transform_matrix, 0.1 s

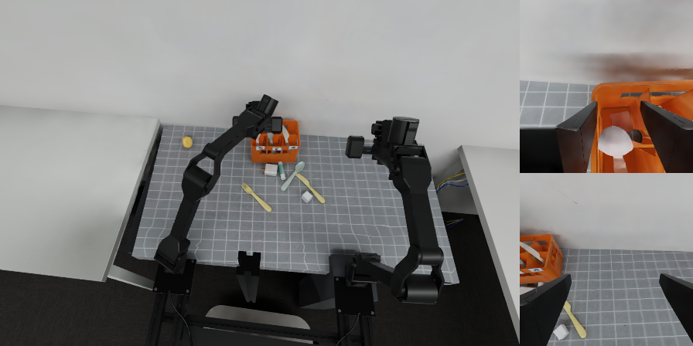R 351 -296 332, 76 0 -65, 2 -100 1, 86. L 540 66 146, 64 3 -77, 6 -100 1, 42. Camera -154 29 1009, 48 1 -88, 7 -100 2
right matrix: 0.648 0.015 0.762 0.351 0.018 -1.000 0.005 -0.296 0.762 0.011 -0.648 0.332; gripper: 0.086
left matrix: 0.766 0.062 0.640 0.540 0.053 -0.998 0.033 0.066 0.641 0.008 -0.767 0.146; gripper: 0.042

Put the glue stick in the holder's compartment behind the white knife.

right matrix: 0.646 0.015 0.763 0.351 0.018 -1.000 0.005 -0.296 0.763 0.011 -0.647 0.333
left matrix: 0.767 0.054 0.639 0.539 0.041 -0.999 0.035 0.066 0.640 0.000 -0.768 0.160
